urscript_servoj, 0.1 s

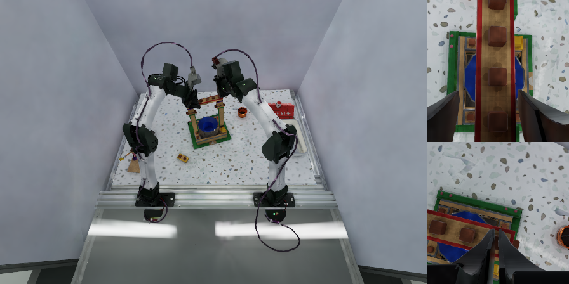R joints 30 112 123 -43 0 -1, 464 -35 307, 74 44 -51, 51 -86 0, 3. L joints -16 120 130 -66 45 39, 434 75 258, 21 -79 -57, -95 -31 8, 52. Camera -208 -47 932, 51 5 -86, 1 -100 -5
servoj([0.5237, 1.9473, 2.1445, -0.7488, -0.0065, -0.0183]) # right
rq_move(247) # right
servoj([-0.2830, 2.0924, 2.2743, -1.1583, 0.7872, 0.6892]) # left
rq_move(102) # left

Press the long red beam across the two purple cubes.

servoj([0.5245, 1.9303, 2.1386, -0.7456, 0.0024, -0.0289]) # right
rq_move(248) # right
servoj([-0.2488, 2.0131, 2.3422, -1.1615, 0.7931, 0.6532]) # left
rq_move(100) # left
